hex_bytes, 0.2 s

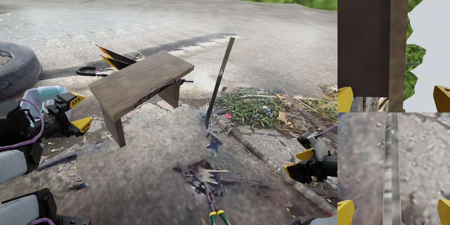R 442 469 313, -37 72 59, 84 -1 54, 79. L -259 347 411, 59 3 80, -3 -100 6, 76. Camera 556, 3 65 76, 100 -4 0

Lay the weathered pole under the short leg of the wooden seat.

7FE8057FF8008008002638037F58028077FA80430D
